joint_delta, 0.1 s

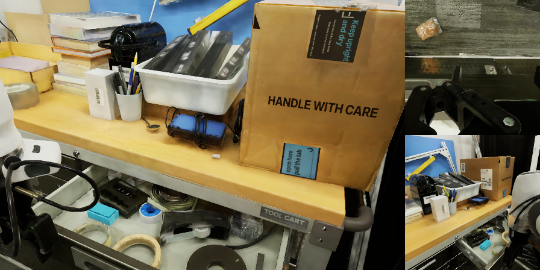R joints 12 -16 -4 -172 -2 158 0, 309 50 254, 1 2 -100, -16 99 2, 87. Camera 185 -377 679, 75 45 -48, 53 -84 4

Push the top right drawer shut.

R495592509563488542520501
